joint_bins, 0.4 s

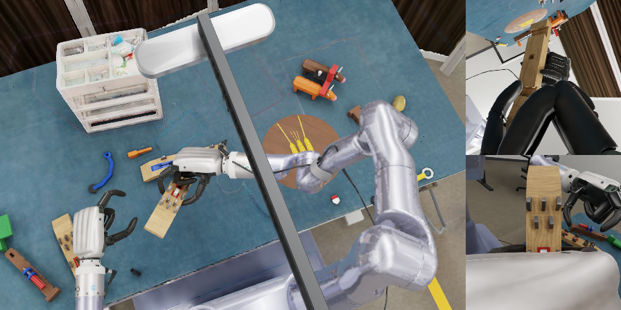R joints 58 -88 11 -88 -93 45 34, 309 76 185, -58 75 -34, 71 66 24, 44, tips -16 93 120, -32 125 143, -31 74 86, -43 74 67, -58 71 57. L joints -10 -88 -2 -96 95 82 -9, 316 180 193, 20 -96 -20, 90 10 42, 52, tips 24 89 126, 45 129 145, 34 77 77, 47 83 63, 62 81 51. Camera -24 59 1262, 33 -12 -94, -35 -94 0

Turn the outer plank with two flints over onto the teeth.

134 107 136 145 125 140 160 0 128 128 128 128 128 128 128 128 128 128 128 128 128 128 128 138 113 128 141 132 145 100 166 128 127 129 128 129 128 128 128 128 128 128 128 128 128 128
